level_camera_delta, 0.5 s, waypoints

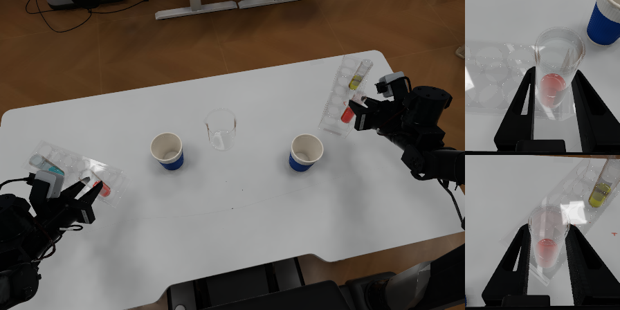R 308 565 408, -28 46 84, 95 2 30, 29. L -310 592 207, 30 45 84, 95 -5 -31, 28. Camera 702, 0 90 43, 100 0 0

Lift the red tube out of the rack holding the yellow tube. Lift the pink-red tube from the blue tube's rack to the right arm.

R510440519506489500471 L498442501505500505472
